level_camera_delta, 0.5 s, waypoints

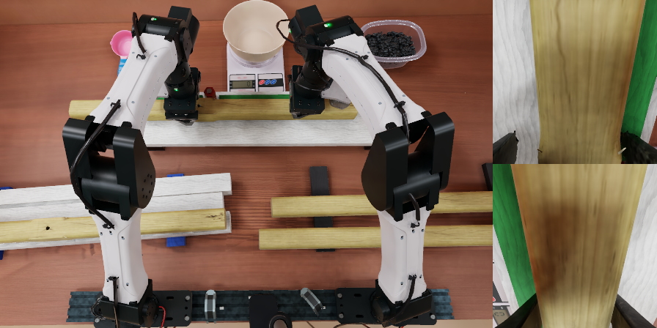R 106 693 373, -14 99 1, 0 1 -100, 43. L -147 692 369, -1 100 -2, 1 2 100, 68. Camera 783, -2 95 32, 100 2 0

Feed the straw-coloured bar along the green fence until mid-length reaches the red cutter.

R498502500500500500525 L501499500500500500460
